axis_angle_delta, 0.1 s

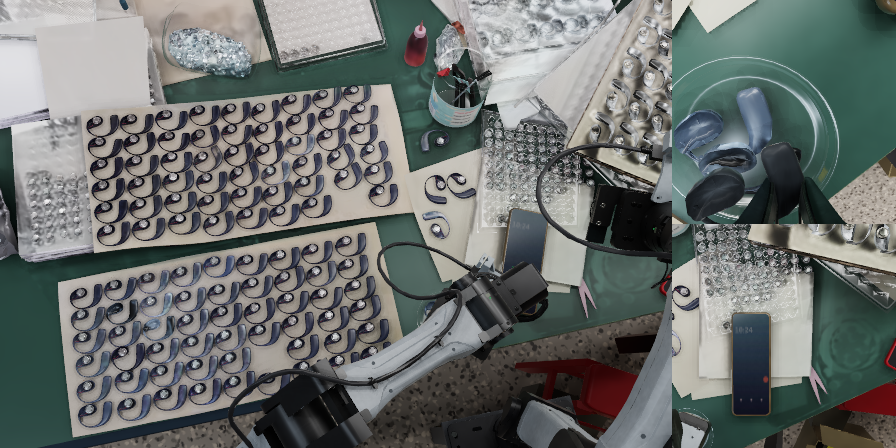R 234 -394 309, 44 -18 -88, -38 -93 0, 98. L 174 -198 42, 7 -6 -100, -69 -72 -1, 13. Camera 62 19 1049, 30 -6 -95, -20 -98 0

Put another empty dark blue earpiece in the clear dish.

right position: 0.0 0.0 0.0; rotation: 0.14 0.08 0.99 0.1
left position: 0.0 -0.1 0.2; rotation: -0.90 -0.04 -0.43 0.4; gripper: 0.6
